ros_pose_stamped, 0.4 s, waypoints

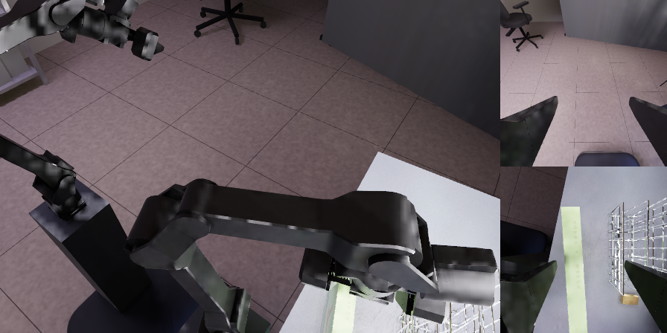R 144 -435 205, 34 -2 -94, 26 -96 12, 86. L 352 245 296, 79 -1 -61, -2 -100 0, 86. Camera -129 -412 721, 53 39 -75, 59 -81 0
right_pose: {position: {x: 0.1443, y: -0.4354, z: 0.2051}, orientation: {x: 0.975, y: 0.140, z: 0.171, w: 0.036}}
right_gripper: {position: 0.0856}
left_pose: {position: {x: 0.3523, y: 0.2454, z: 0.2964}, orientation: {x: 0.897, y: -0.009, z: 0.442, w: 0.003}}
left_gripper: {position: 0.0860}

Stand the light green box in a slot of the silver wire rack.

right_pose: {position: {x: 0.1025, y: -0.4354, z: 0.2034}, orientation: {x: 0.971, y: 0.155, z: 0.182, w: 0.011}}
